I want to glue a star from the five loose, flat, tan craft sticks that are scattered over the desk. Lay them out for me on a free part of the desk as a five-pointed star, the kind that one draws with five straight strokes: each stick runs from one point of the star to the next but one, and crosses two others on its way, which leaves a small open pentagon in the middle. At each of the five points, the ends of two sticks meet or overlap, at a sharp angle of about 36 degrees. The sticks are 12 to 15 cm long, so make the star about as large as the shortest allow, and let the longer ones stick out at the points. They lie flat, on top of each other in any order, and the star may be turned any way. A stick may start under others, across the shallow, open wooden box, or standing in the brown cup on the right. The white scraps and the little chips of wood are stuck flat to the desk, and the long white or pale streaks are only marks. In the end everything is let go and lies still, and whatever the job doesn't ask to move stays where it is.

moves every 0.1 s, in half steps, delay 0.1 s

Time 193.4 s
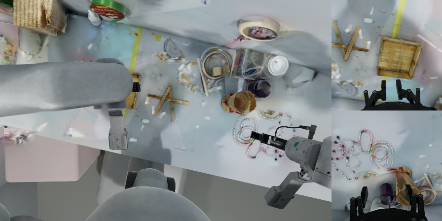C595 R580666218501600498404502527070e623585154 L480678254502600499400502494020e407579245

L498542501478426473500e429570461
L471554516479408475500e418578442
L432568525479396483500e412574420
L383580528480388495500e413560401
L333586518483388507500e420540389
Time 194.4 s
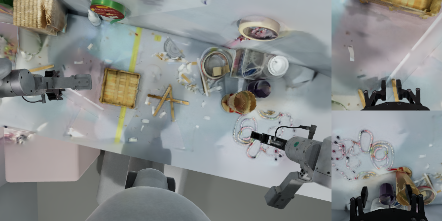C595 R580666218501600498404502527070e623585154 L421707256506600502513501401020e375597208

L458506484498488507500e496494486
L493502496
hold
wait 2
L498504499
L496506499
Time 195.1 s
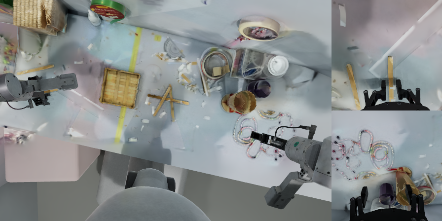C595 R580666218501600498404502527070e623585154 L412709253500600500523500403020e373595203

L495508497
L495508497
L497508497
L497510497
L499508496
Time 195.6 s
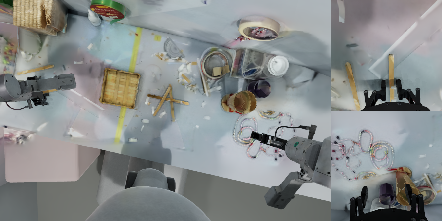C595 R580666218501600498404502527070e623585154 L410710253500600501523500403020e373595203

L501506498
L501504498
hold
hold
L502504499
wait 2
L500504500
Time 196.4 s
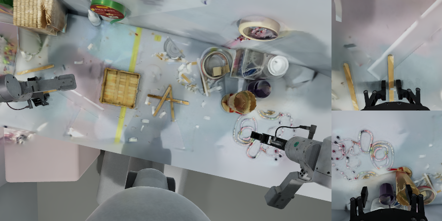C595 R580666218501600498404502527070e623585154 L410711252500600500523500403020e373595203

L500504500
L500504500
L500504500
L500506500
L500500500
hold
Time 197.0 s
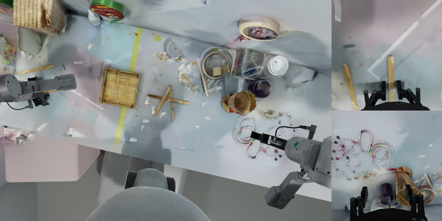C595 R580666218501600498404502527070e623585154 L410712252500600500523500403020e373596204

L500498500
L500496500
hold
L498500501
L497504503
L497504503500500500495
L500504500500500500495
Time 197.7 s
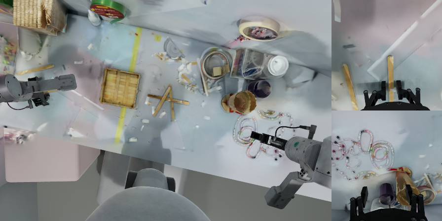C595 R580666218501600498404502527070e623585154 L410712252501600500523500403020e373596204

L500506500500500500495
L499506498
L499506498
L500506500
L500504500
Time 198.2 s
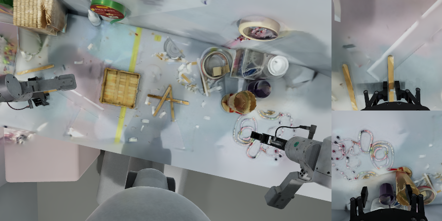C595 R580666218501600498404502527070e623585154 L410712252501600500523500403014e373596204

L500504500
L500504500
L500504500
L500504500
L500504500
L500506500
L500508500
L500508500500500500495
L500508500500500500495
L499504498
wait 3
L499486498
L498468499
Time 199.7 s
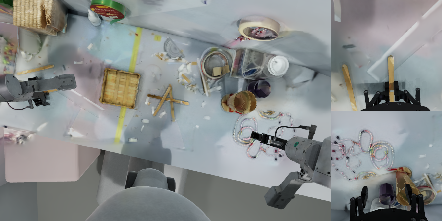C595 R580666218501600498404502527070e623585154 L410712252501600500524499403008e373596204

L519454501
L542450501
L572444497502518499500
L590440494502534499500
L602438493501540498500
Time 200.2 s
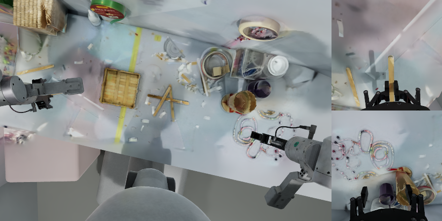C595 R580666218501600498404502527070e623585154 L420701250500600499516499401008e373594203

L602438493501540498500
L600438494503540497500
L602440493503540497500
L602440493502540499500
L602438495502542499500
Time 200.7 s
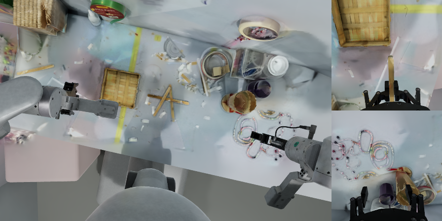C595 R580666218501600498404502527070e623585154 L444686247500600499480499402008e378597214

L600438496503542497500
L600438494503540497500
L600438494502540499500e573458594
L600438494502540499500e585442591
L555462506506524500500
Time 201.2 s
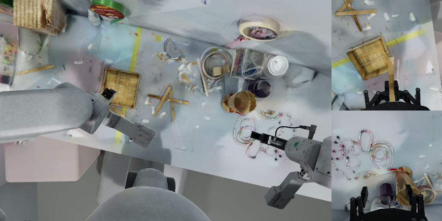C595 R580666218501600498404502527070e623585154 L470670243501600498446498416008e391595235

L516486506504508499500
hold
hold
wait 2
L506506500e508500506
L525522499498504501500e527502522
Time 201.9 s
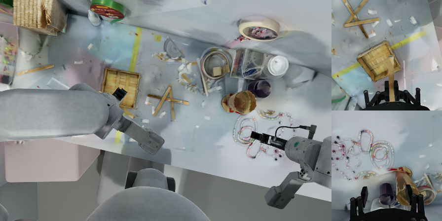C595 R580666218501600498404502527070e623585154 L475667244501600500440500420009e398591241

L547542498494508500500e552506540
L564564493492512500500e574510550
L574582490492514502500e593514553
L579594485494514502500e609518551
L578600481499512502500e617520543
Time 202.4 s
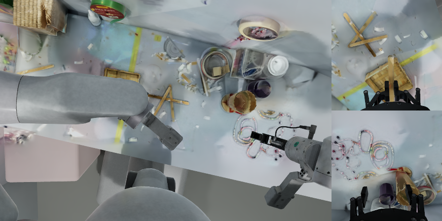C595 R580666218501600498404502527070e623585154 L490681243502600495434497425009e414593250

L571598481503512503500e620520531
L564592483505512503500e613520521
L555578487505512503500e598518511
L541558491507508502500e578516504
L525536493504504501500e548510500
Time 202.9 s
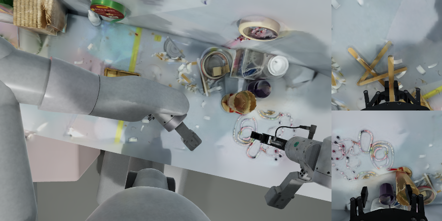C595 R580666218501600498404502527070e623585154 L507703240500600499428499431009e440597257

L509516494e520506499
L501506498
hold
hold
hold
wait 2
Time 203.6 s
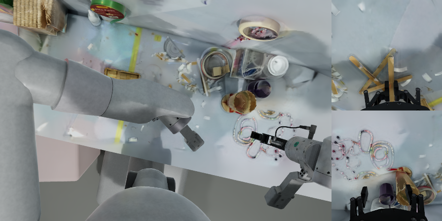C595 R580666218501600498404502527070e623585154 L509706239500600500427500432009e445598257

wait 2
L499510502500502500500
L495522504
L494520502
L496510499
L500502500500502500513
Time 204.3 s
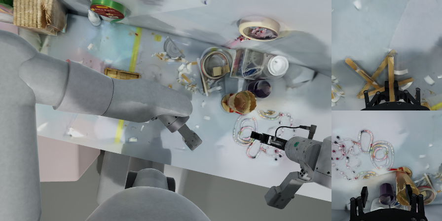C595 R580666218501600498404502527070e623585154 L508710240500600500426500432009e445600257

L500500500500502500513
L500500500500500500509
hold
hold
hold
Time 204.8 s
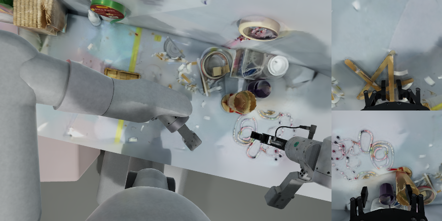C595 R580666218501600498404502527070e623585154 L508710239500600500426500433020e445600257

hold
L501486502
L499472502
L489462505
L479462508
L455456516
L435452522
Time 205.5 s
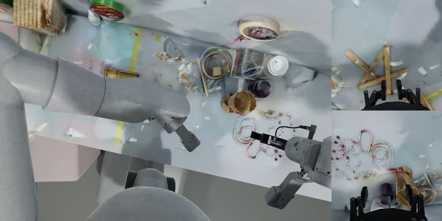C595 R580666218501600498404502527070e623585154 L505703240500600499426499433020e440594257

L424450527
L424450527
L424450527
L424452527
L424452525
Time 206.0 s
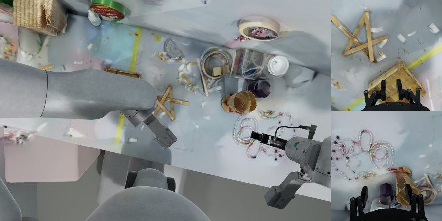C595 R580666218501600498404502527070e623585154 L486691246500600499425499433020e422581253

L424450527
L457470516
L488488508e480500489
Le493506498
hold
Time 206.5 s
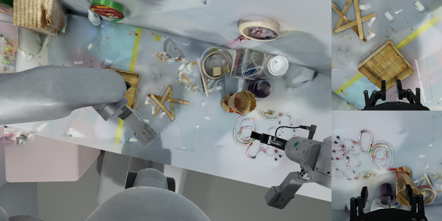C595 R580666218501600498404502527070e623585154 L475683250500600500426500433020e408574246

hold
hold
L496504509499494498500e491508496
L485516535498476492500e465528487
L459532571497452488500e438550469
L414552594497432488500e416566450
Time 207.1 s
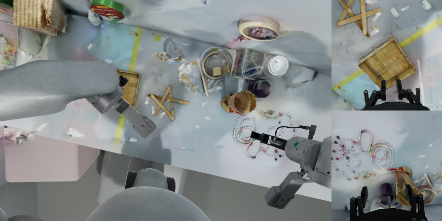C595 R580666218501600498404502527070e623585154 L472685255503600499434502425020e403578243

L356570597495418491500e406570428
L300582579495412497500e407564409
L260584547496414507500e419550400
L251574508495424512500e434534402
L284554482495440514500e453518418
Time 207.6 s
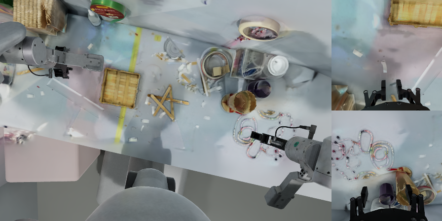C595 R580666218501600498404502527070e623585154 L427703274506600501500501400020e383593224

L359530478497462511500e473506447
L443510489499486504500e490502478
L489502499
hold
hold
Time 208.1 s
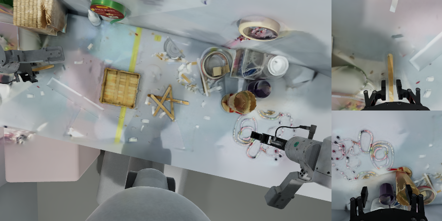C595 R580666218501600498404502527070e623585154 L403709271500600500523500403020e377595214

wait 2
L498502501
L496506499
L495508497
L495508497
L497510497
L497510497
L499506496
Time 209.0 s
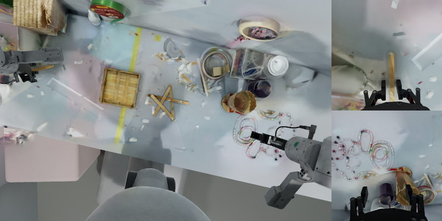C595 R580666218501600498404502527070e623585154 L402710271500600500523500403020e377595214

L499504498
L501504498
L501504498
L501502498
L501502498
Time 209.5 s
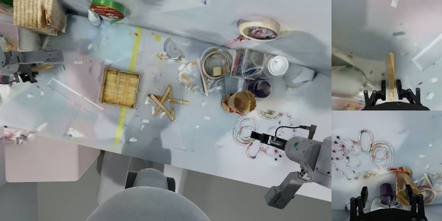C595 R580666218501600498404502527070e623585154 L402711271500600500523500403020e377595214

L501504498
hold
L500504500
hold
L500504500
L500504500
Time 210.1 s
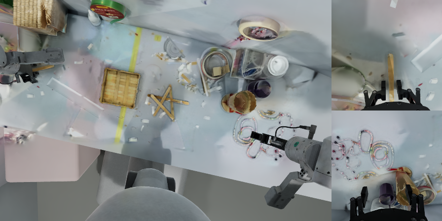C595 R580666218501600498404502527070e623585154 L402712271500600500523500403020e377596215

L499506498
L499506498
L500500500
hold
L500498500
L500496500
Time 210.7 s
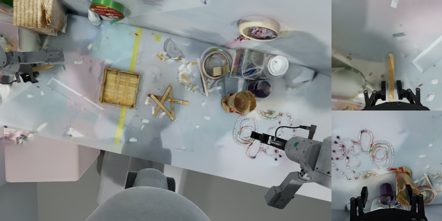C595 R580666218501600498404502527070e623585154 L402712271500600500523500403020e377596215

hold
L500500500
L498504501
L498504501500498500495
L499506498500498500495
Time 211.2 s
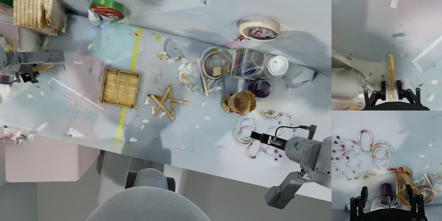C595 R580666218501600498404502527070e623585154 L402712271500600500523500403020e377596215

L499506498500500500495
L500506500
L498506501
L498504501
hold
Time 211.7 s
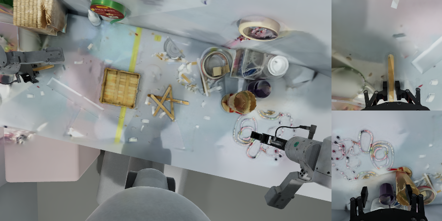C595 R580666218501600498404502527070e623585154 L402712271501600500524500403015e377596215

L499504498
L499504498
L499504498
L499504498
L499504498
L499506498
L498506499
L499506498500502500494
L499506498500502500494
L499504496
L498502499
L498502499
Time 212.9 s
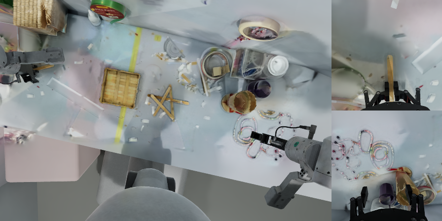C595 R580666218501600498404502527070e623585154 L402713271501600500523500403009e377596215

L499502498
L499486498
L498470499
L512458499
L528454497
L563446487502516499500
L588438480502532499500
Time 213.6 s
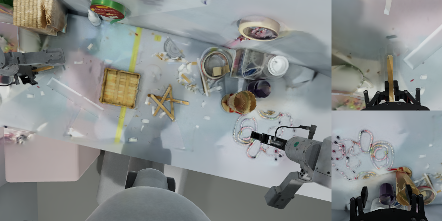C595 R580666218501600498404502527070e623585154 L406705268499600499520499402009e376594212

L602434479501538498500
L599434477501538498500
L599436477501540498500
L602436479502540499500
L600434479502540499500
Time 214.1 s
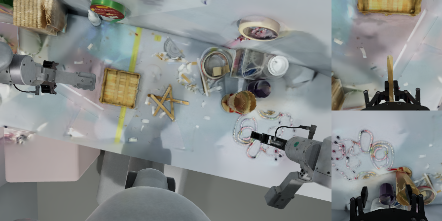C595 R580666218501600498404502527070e623585154 L430689261499600499487498401009e377592213

L600434479501542498500
L559460490504524499500
L519486501504508499500
hold
hold
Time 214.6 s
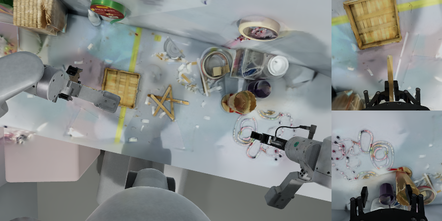C595 R580666218501600498404502527070e623585154 L445680257500600499465499406009e380590221

L501498502
L501498502
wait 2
L503500503500502500500e504500505
L511504511502512501500e508500514
L523508523506526500500e518498528
L536514525506538500500e525498539
L547520529509548502500e535502551
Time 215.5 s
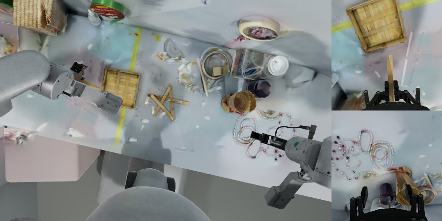C595 R580666218501600498404502527070e623585154 L449680261500600503453503412009e383590224

L564526528509558502500e545504558
L579530522507566502500e555508564
L591532515507574502500e564510568
L600536502504580501500e572514565
L604540486502584501500e579518561
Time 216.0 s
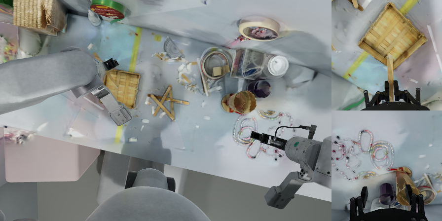C595 R580666218501600498404502527070e623585154 L468687268504599511412508454009e396591239

L606542471501586504500e586522557
L606544457499586504500e591526552
L603542445497586505500e595528545
L592542436495584505500e595528536
L582538430495580505500e592530527
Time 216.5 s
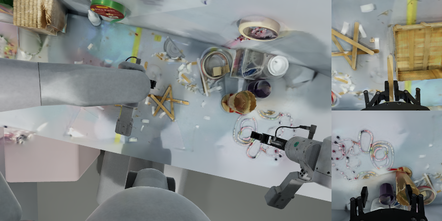C595 R580666218501600498404502527070e623585154 L494697259508599507405506532009e418597252

L568536430496576507500e590530519
L558532432496570509500e584530512
L547528437498560509500e578528506
L541522443498550507500e567524503
L529516455498542507500e556520499
